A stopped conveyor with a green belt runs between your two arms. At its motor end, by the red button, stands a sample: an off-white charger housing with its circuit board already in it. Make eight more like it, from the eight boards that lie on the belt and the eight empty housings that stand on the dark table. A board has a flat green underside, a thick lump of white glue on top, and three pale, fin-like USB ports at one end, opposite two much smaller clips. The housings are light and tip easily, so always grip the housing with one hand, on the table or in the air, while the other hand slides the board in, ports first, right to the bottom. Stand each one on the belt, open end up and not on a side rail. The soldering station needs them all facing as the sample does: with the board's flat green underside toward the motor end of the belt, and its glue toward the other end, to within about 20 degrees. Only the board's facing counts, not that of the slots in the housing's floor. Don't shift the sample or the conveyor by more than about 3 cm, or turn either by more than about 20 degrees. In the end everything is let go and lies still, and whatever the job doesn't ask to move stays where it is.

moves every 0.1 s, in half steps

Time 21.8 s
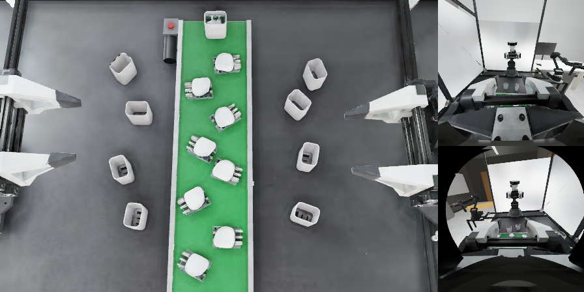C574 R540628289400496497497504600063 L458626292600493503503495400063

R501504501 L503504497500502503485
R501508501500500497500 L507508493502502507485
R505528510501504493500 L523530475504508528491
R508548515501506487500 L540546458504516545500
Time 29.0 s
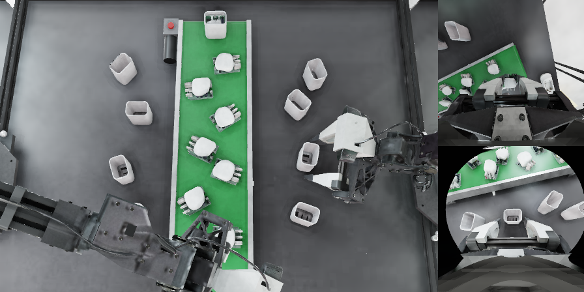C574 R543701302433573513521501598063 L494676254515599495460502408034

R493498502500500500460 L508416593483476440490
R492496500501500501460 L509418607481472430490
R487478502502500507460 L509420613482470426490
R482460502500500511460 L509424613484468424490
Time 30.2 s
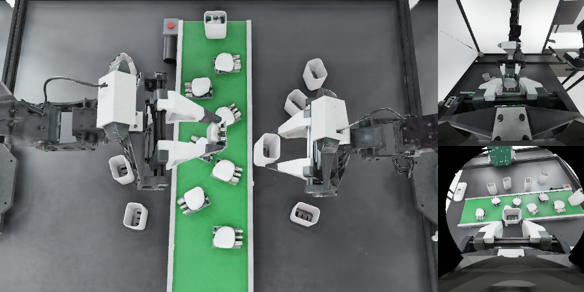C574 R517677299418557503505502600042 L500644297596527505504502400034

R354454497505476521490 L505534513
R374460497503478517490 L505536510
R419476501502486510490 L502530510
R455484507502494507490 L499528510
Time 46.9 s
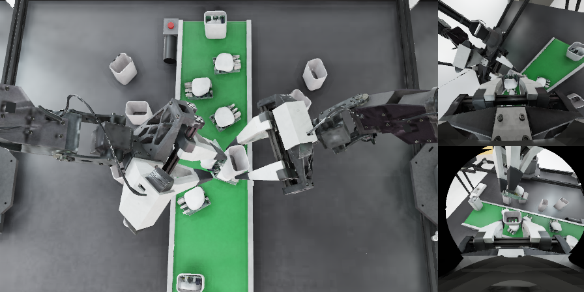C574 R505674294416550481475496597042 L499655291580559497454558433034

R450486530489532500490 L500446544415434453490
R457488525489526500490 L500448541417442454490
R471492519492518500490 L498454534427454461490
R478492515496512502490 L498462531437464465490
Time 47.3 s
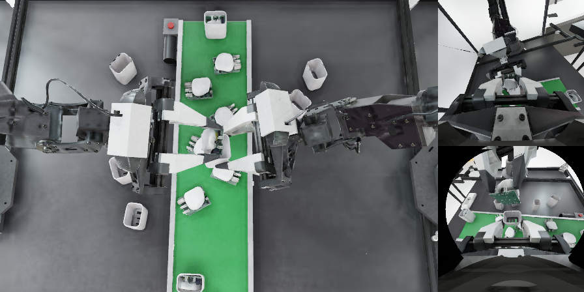C574 R499673298414550491490501599042 L499647296593538504495522403034

R486494509499506501490 L499476524454478473490
R490498502 L500488517468486478490
R494498500 L502506510484492488490
R494498500 L504518504493496493490
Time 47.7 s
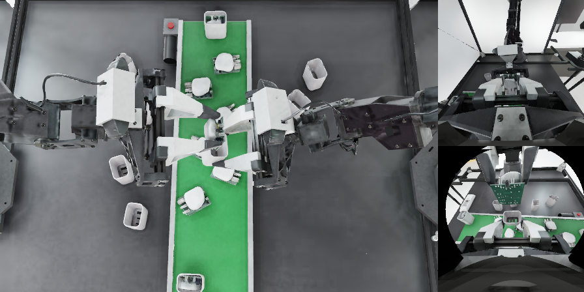C574 R498672299414550492492502600042 L500644298596527506506503400034

R494498500 L507530501
R496498502 L507534501
R496498502 L506528500
L501522499
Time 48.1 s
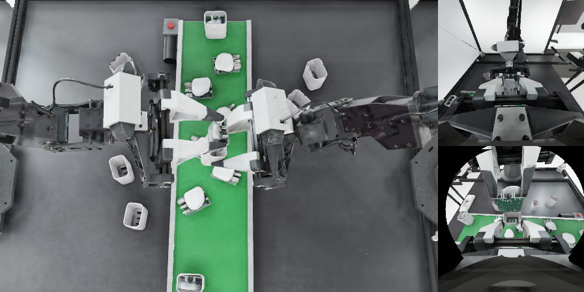C574 R497672299413549492492501600042 L501647298596527507506502400034

L500516500
L499516499
L499514499
L499512499
L499512501
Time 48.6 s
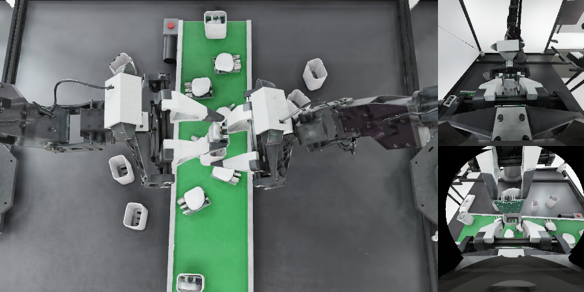C574 R497672299413549492491501600042 L501648298596527507506502400034

L500512500
L499508499
L499504499
hold
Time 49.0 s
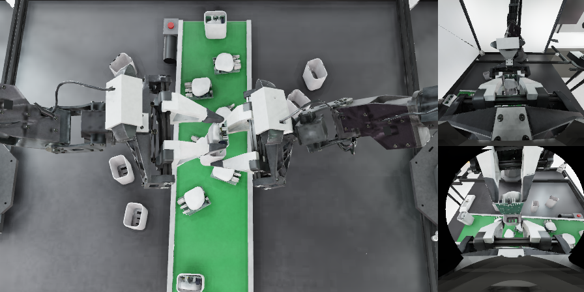C574 R497672299413549492491501600042 L501649298596527507506502400034

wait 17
L501504501
L503504500
L506508500503500500490
L507512501
L506514500
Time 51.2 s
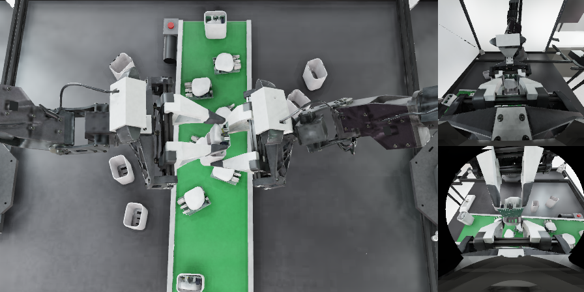C574 R497672299413549492491501600042 L502651299596527507507503400034

L504514501
L500518500
L496526499
L492532500
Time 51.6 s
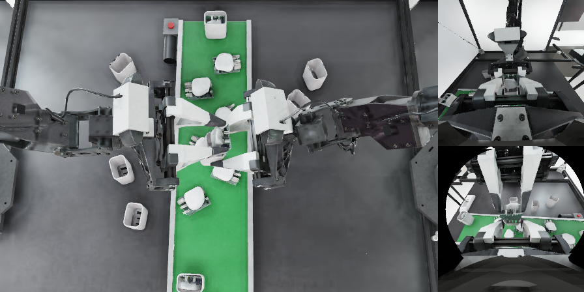C574 R497672299413549492491501600042 L502655299596527507506503400034

L490534499
L490534499
L490532499
L493524499
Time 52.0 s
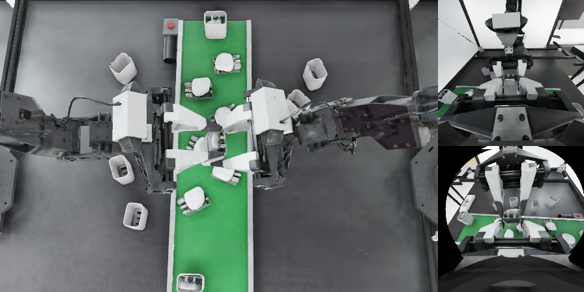C574 R497672299413549492491501600042 L500660298596527507506504400034

L494516500
L496508499
L497504500
hold
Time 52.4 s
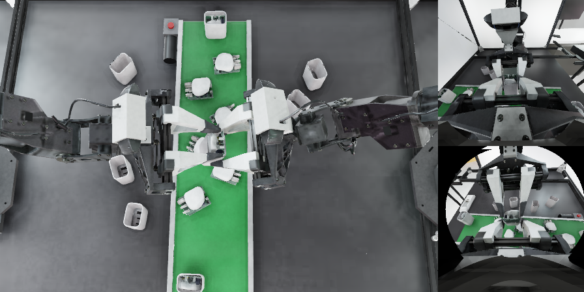C574 R497672299413549492491501600042 L500662298596527507506504400034

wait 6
L500500500500500500514
L500500500500500500510
L500500500500500500509
hold
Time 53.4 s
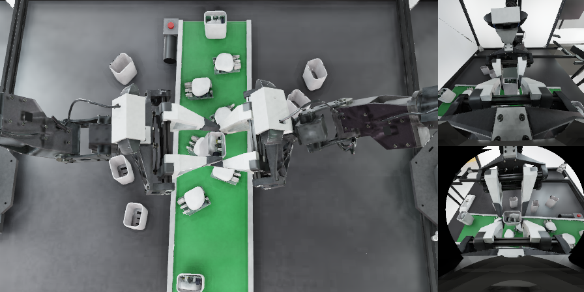C574 R497672299413549492491501600042 L500662298596527507506503400043

L492494500
L482488499
L466472498
L453460497500500500500
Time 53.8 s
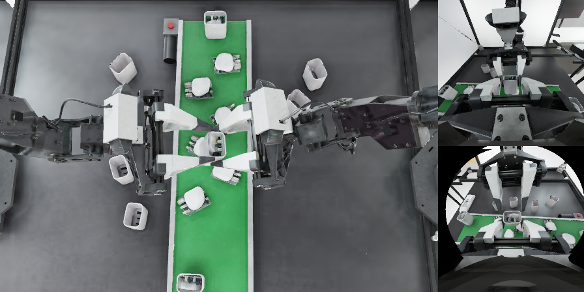C574 R497672299413549492491501600042 L496660298596528507506503400043

R501500493500496500490 L446464493495500506500
R502502486501490501490 L443474490490498510500
R504506455504466504490 L437492485484496523513
R509516429504444507490 L433508481477496533513
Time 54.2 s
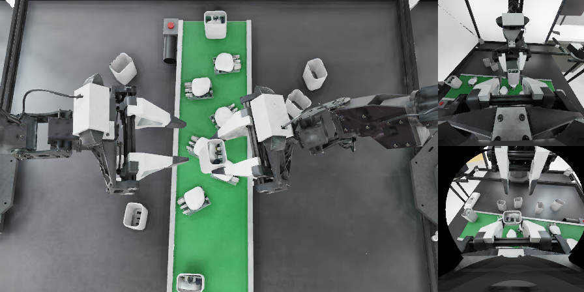C574 R497673294414548482479499598042 L485657297592538507509496400051

R514524406503420503490 L424516472471494542508
R518524393501406499490 L416522470472494548500
R524528388508392491490 L411524469472490553500
R526528387514384485490 L410524467475488556500
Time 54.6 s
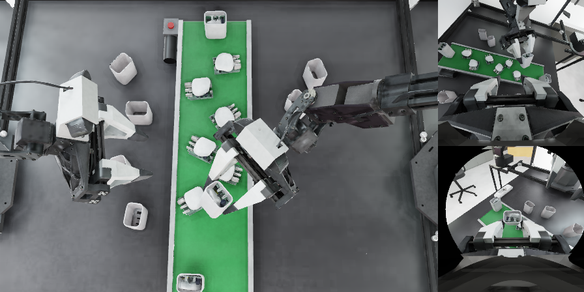C574 R499677276438549439429499571042 L470662292576565502519481404056

R527530390531380479490 L414516469478488559500
R528534392543378478490 L416512470482488560500
R523540409541404483490 L417514471485486566500
R518542429535430489490 L416514470489484570500
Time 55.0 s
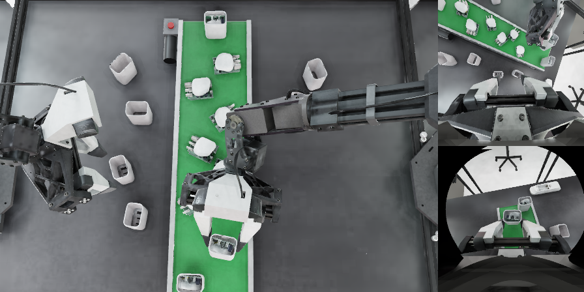C574 R503683260491568427401501513042 L454665287545589500537481409056

R509540459521464495490 L423514474495486572500
R502536474510486498490 L429512477498488569500
R500530486 L450506483502492554500
R498526487 L466502487503496538500
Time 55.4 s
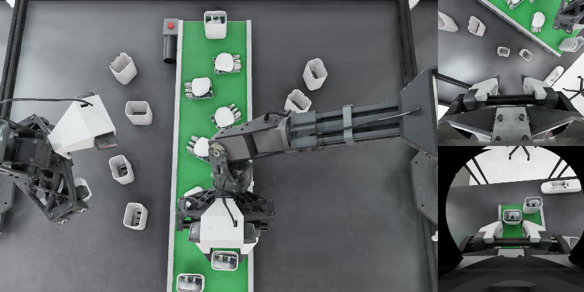C574 R504690256500573432400503503042 L443668284509600500549496413056

R501516487 L484498491502500521500
R502508486 L496496496502500510500
R504500487 L501494496
R505498489 L504494498
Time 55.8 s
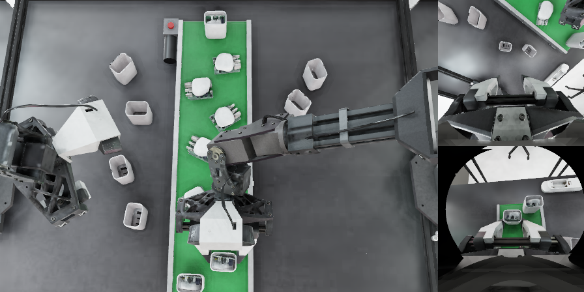C574 R503692256500574432400502503042 L442668283503600501550500413056

R504498490 L504494496
R505498491 L504496498
R504496496 L503496497
R501496499
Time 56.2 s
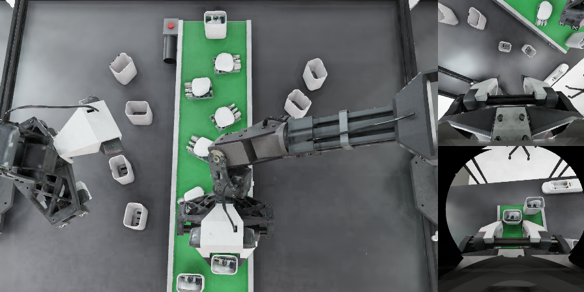C574 R504692255500573432400503503042 L442667283502600501549500413056

hold
R501496499
R501496499
R500496500
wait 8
R500500500500500500516
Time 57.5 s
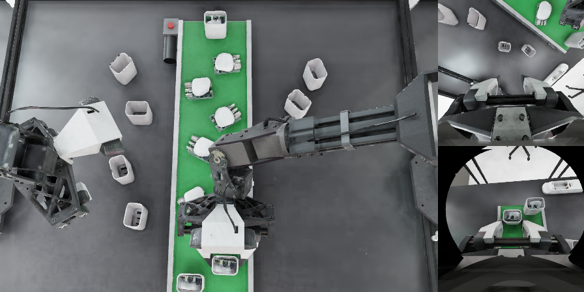C574 R504692254500573432400502502042 L442667283502600501549500413056

R500500500500500500516
R493478502499500504514
R487454505500500508500
R489440509500500508500
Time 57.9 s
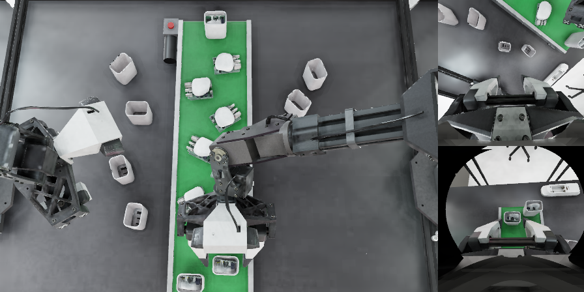C574 R504688254499573432400500501056 L442667283502600501549500413056

R491436516
R497438530500504503500 L506500500
R503438541500508500500 L510502501
R519458573498520496506 L527506501500500503500
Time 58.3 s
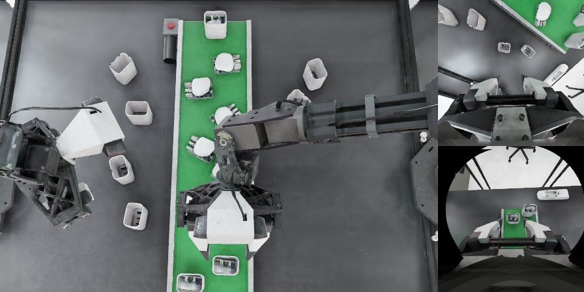C574 R505677258498573432400499502057 L444667283502600501549500413056

R535478597498528493506 L544508500500500506500
R559504630497542489500 L565512501500500506500
R574518649495552487500 L578514502500498506500
R584524662495560490500 L586514505
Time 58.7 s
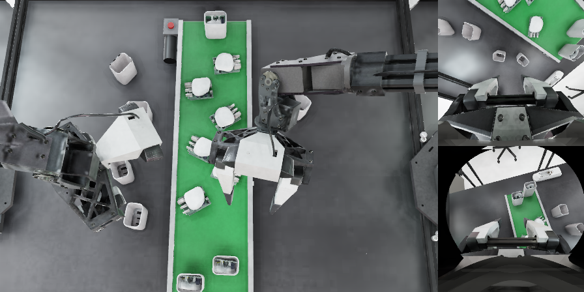C574 R516676280484572433404504527062 L455670282498600502549503413056

R587528664494566492500 L591516506
R590528662496568493500 L592514507
R590530662497570494500 L592514507
R591526663499572499500 L592512507
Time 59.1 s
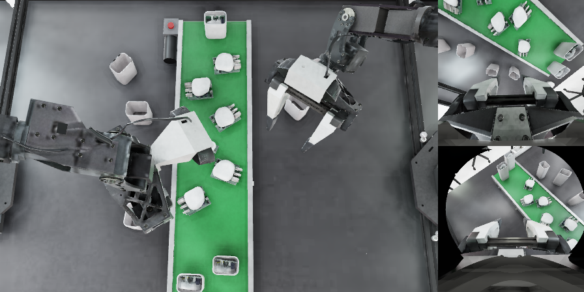C574 R531679309460572444423506563062 L472674282497600502550503413056

R591524663500574500500 L592512507498500496500
R587522656501568501500 L588510509498500493500
R582522649504564501500 L585508509498500490500
R566528620504550501500 L570510508498500490500
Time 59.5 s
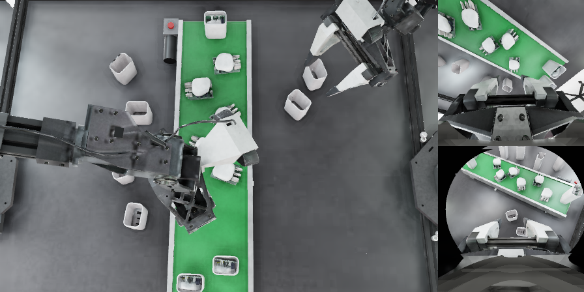C574 R546681336439573467454501589062 L486677282500600501549501413056

R554532595503538500500 L554514507498502490500
R531540554500522500500 L533516506498500490500
R518546528496512499500 L519518507500500492500
R506544508493506499500 L507514507500500492500
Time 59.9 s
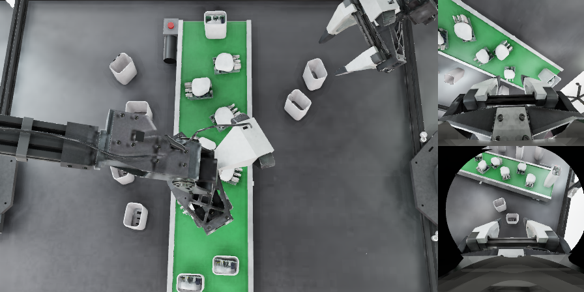C574 R551684346435573478465497594062 L492682282504600501549499413056

R504542501491504497500 L496514507
R504534498493502496500 L495506509
R504526498493502496500 L495500509
R504522498494502497500 L495494506
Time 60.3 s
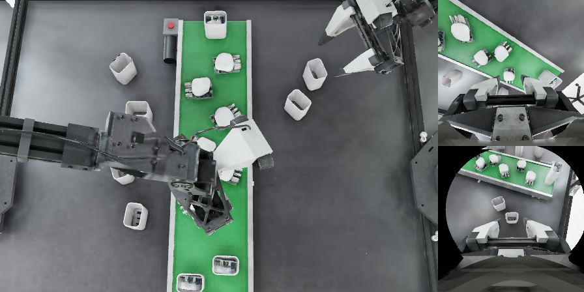C574 R551686347435573478466498594062 L493683282506600501549498413056

R506522497493502496500 L492496509
R504520498493502496500 L493494507
R504520496493502496500 L496494507
R504514498 L500490506
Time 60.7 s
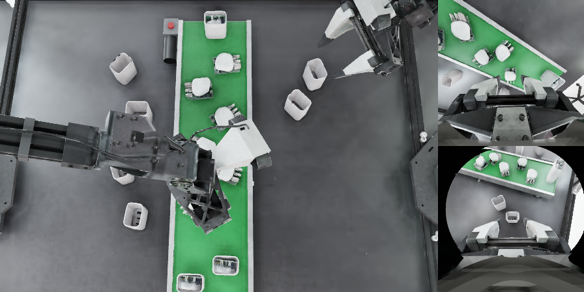C574 R551688346435573477466499594062 L492684283505600501549498413056

R503510500 L500488503
R501506501 L501488501
L501492501
hold
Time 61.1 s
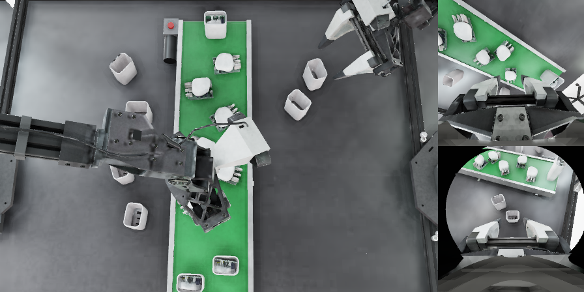C574 R552689346436573477467501594062 L492683283506600501549498413056

hold
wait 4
R496506499 L500506500
R494512497 L501510501
R489526495 L501522501500500503500
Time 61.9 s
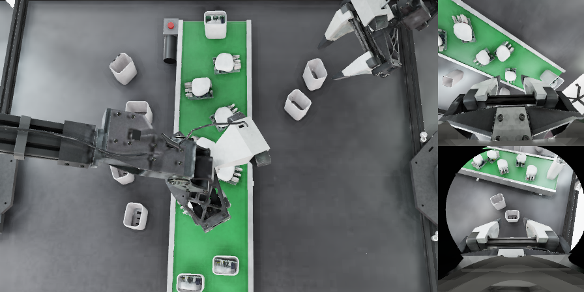C574 R551691347436573477468501595062 L492683283507600501549497413056

R483540489500498503500 L501536501
R478546488 L503548500500500506500
R477548487 L501558501500500508500
R481536491 L499550501500500508500
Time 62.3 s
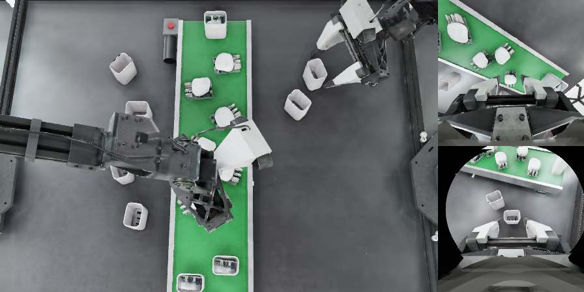C574 R549698346435573477468501595062 L493688283506600501549498413056

R484526491 L500540500502500507500
R490512493 L499528499
R494504492 L500522500
R496500496 L500518497
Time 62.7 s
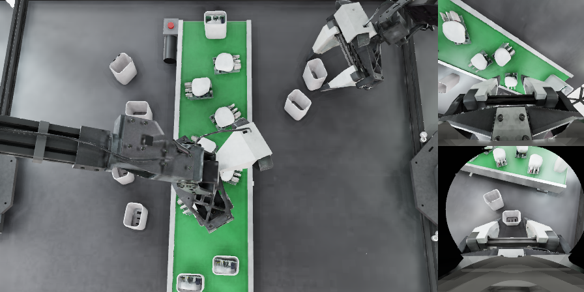C574 R548701345435573477468501595062 L493690284504600501549499413056

R497500494 L499516499
R497498494 L499516499
R497500494 L499516499
R497498494 L500512497
R497498494 L500506497
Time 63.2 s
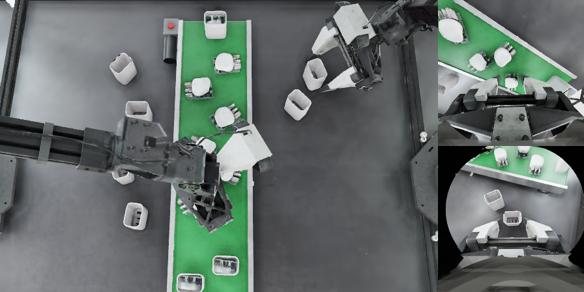C574 R547701345435573477467501594062 L492692284503600501549500413056

hold
hold
hold
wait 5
R500498500500500500460 L500500500500500500460
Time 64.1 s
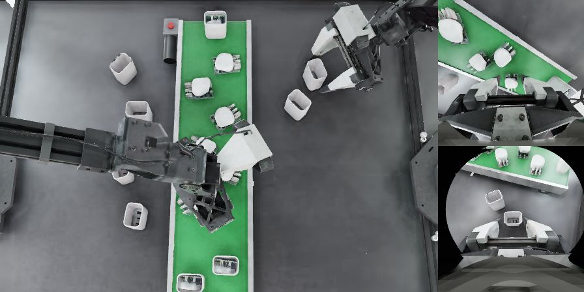C574 R547701345435573477467501594055 L493692284503600501549500413050

R500500500500500500460 L500500500500500500460
R497480509504500501460 L508478500500500494460
R493462516509500505460 L514456500500500492467
R495444514507500504460 L513442498498500493467
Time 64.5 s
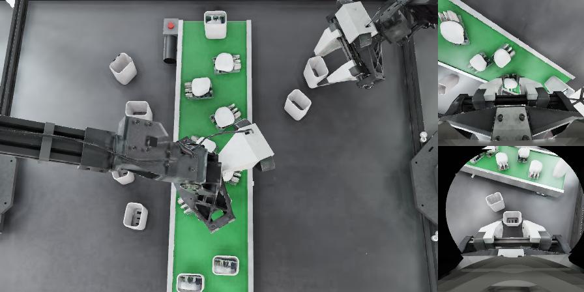C574 R547697345434572478467498594042 L493691284503600501549500413034

R496434510504500501460 L507430498498500493467
R489424500504502504490 L507412504498506479490
R479420491505504510490 L509398508498510465490
R451424462505508521490 L511382524502520433490
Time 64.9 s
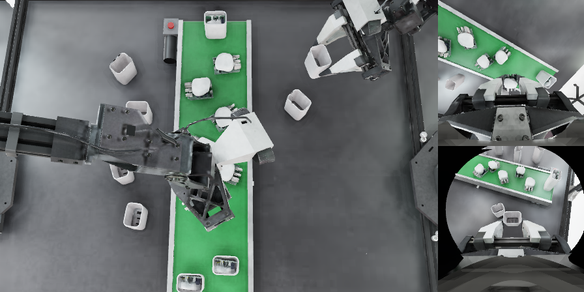C574 R544684344431570481469495595042 L495677284518598500544492411034

R427432434502514530490 L511376538507528411490
R404446409500516533490 L514376549518530396490
R394454400497518533490 L514380552525526392490
R389468396494516527490 L514388549535522396490
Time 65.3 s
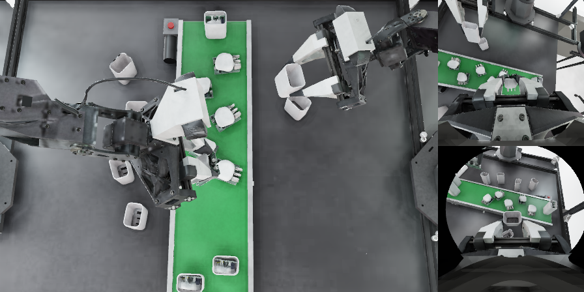C574 R527674328417555487478489597042 L497658291571571501518484403034

R391476397491516521490 L514392549541516398490
R391484400488516513490 L514424541537510420490
R392494401485516505490 L511452535532506440490
R398500412483516500490 L506488525517500467490
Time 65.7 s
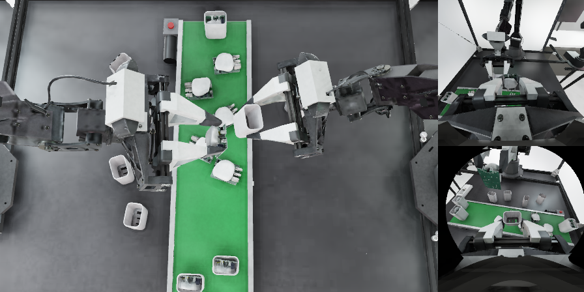C574 R509672308413548491485493599042 L500646297595530505506499400034

R403498425483516498490 L506512517508498486490
R428498451486514498490 L505528510
R451500473490510499490 L504528507
R470500494494506500490 L500524506
